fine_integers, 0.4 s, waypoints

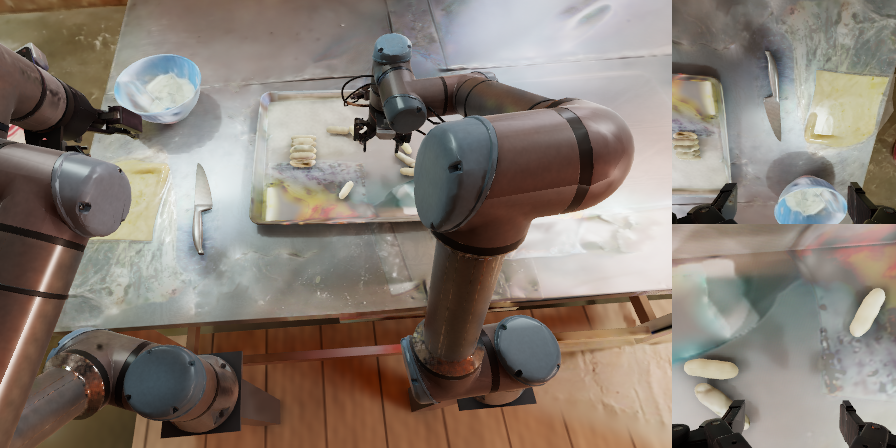R 556 -141 77, -1 0 -100, 15 99 0, 77. L 373 371 405, 46 2 -89, 1 100 3, 87. Camera -108 19 927, 47 -3 -88, -8 -100 -1
55551,-14082,7721,-2336,-31279,27,7738,37333,37065,40496,267,26679,365,8738

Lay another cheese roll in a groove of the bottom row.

51944,-22685,6208,-3274,-31238,18,7806,37334,37065,40495,268,26679,365,8749
